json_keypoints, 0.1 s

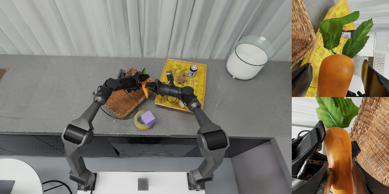R 423 -38 179, 45 85 -26, 5 -32 -95, 22. L 461 -11 181, 54 -74 -40, 10 -42 90, 63. Camera -86 -10 874, 53 -1 -84, -1 -100 1
{"right": {"points": [368.8, -139.8, 210.8, 422.2, -31.0, 199.0, 424.3, -44.4, 159.2]}, "left": {"points": [396.4, 78.0, 228.9, 465.4, -28.0, 218.1, 456.8, 6.5, 143.1]}}

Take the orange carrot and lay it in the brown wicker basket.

{"right": {"points": [369.0, -139.9, 210.6, 423.0, -34.6, 188.4, 424.0, -41.0, 169.5]}, "left": {"points": [396.6, 79.0, 232.8, 465.2, -17.8, 204.4, 461.4, 0.6, 165.6]}}
